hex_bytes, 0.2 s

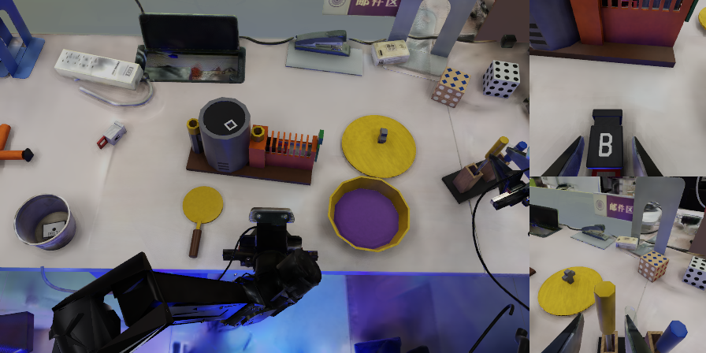R 423 676 406, -39 26 88, 91 -2 41, 33. L 20 819 325, 1 50 86, 100 1 -1, 43. Camera 840, 1 88 47, 100 -1 0

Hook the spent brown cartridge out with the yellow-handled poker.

7FB7FA8358008008009C58298017B08008008007F5
